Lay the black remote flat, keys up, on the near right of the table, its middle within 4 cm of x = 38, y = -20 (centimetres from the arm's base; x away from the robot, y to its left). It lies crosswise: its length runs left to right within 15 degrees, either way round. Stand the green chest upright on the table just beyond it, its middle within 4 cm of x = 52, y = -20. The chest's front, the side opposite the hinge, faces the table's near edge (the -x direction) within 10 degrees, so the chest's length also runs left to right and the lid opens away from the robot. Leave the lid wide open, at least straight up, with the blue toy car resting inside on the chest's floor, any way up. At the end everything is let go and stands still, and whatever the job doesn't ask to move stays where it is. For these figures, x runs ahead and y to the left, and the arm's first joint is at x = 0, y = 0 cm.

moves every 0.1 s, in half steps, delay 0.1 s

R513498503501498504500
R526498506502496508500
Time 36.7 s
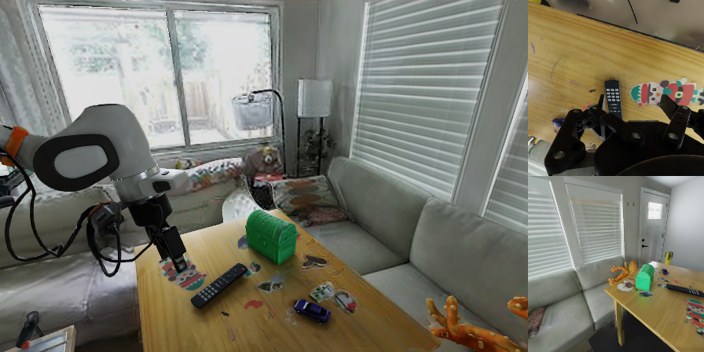C521 R447599367523597493434521572088e340501302

R561496515504492518468
R592494524506490527468
R614502531508488535471
R623510535507488539482
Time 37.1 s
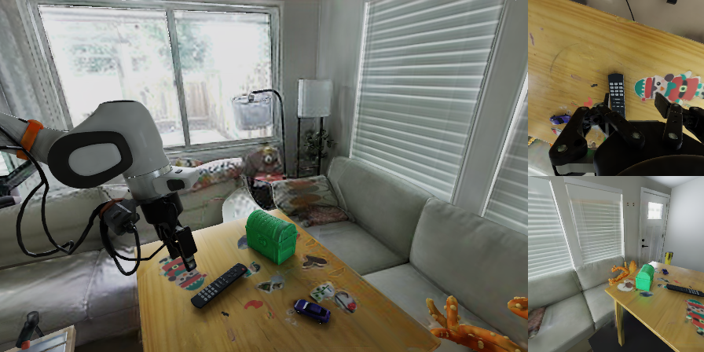C521 R455597368517599497431514571064e349498306

R604518534504488536492
R581522531502490528500
R549516524501494520500
R522506517501496512500
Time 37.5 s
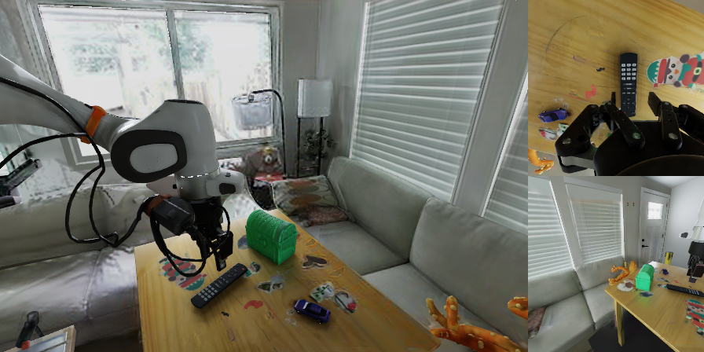C521 R469601371504600499427503568056e366494314

R505496511502496508500
R497492507503496505500
R493490504503496505500
R493492504
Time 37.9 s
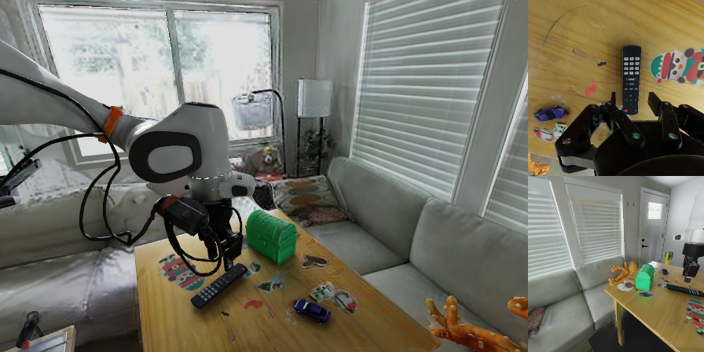C521 R470601372502600499426502567056e371494316

R496494501
R498496500
hold
hold
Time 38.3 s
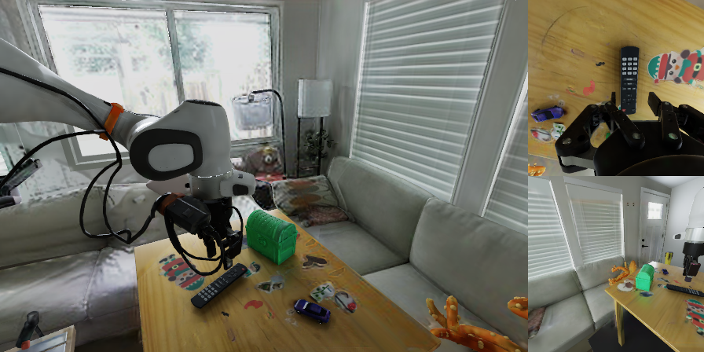C521 R470600372500600500426500567056e371494316

hold
hold
hold
hold
